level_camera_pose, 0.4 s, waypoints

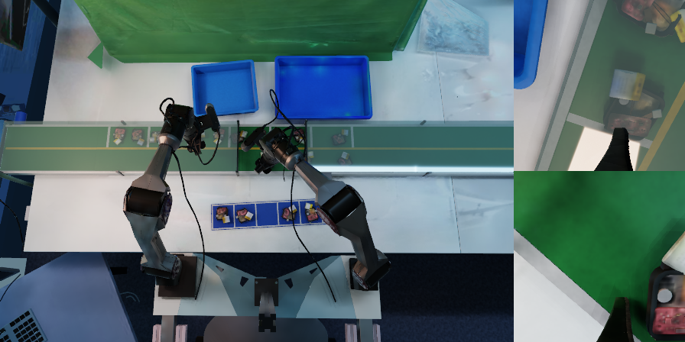R 23 1184 328, -1 100 3, 69 -2 72, 57. L -220 1138 389, 1 100 5, 32 4 -95, 56. Camera 1231, -2 97 24, 100 2 0
R506796332499600503569498572057 L445785347501600505532504405056

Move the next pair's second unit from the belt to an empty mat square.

R508786329499600503569499572058 L447785347501600505532504405057
